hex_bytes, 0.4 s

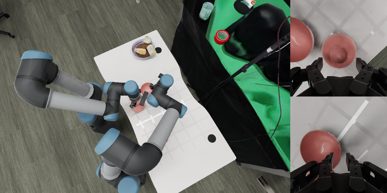R 70 1168 371, -17 98 8, 87 19 -45, 27. L -69 1158 297, 4 100 -2, -37 -1 -93, 68. Camera 1267, -1 96 28, 100 1 0

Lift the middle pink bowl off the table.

8017F9887800800800AE580E7FF6CF80080080031E
